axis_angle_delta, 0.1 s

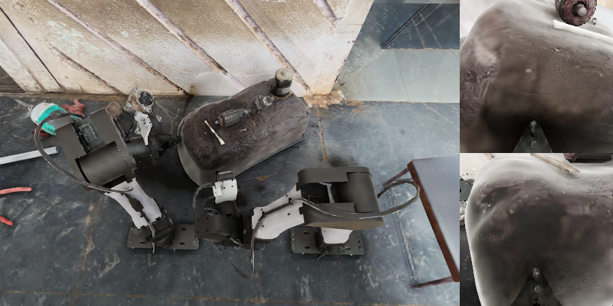R 151 79 111, 95 25 -17, 24 -97 -5, 0. L 259 203 123, 40 -88 -25, -84 -47 28, 0. Camera -164 30 842, 47 2 -88, 3 -100 -1

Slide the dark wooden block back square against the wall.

right position: 0.0 -0.3 -0.1; rotation: -0.68 0.17 0.71 0.3
left position: -0.1 -0.7 0.2; rotation: -0.87 0.35 -0.35 2.0
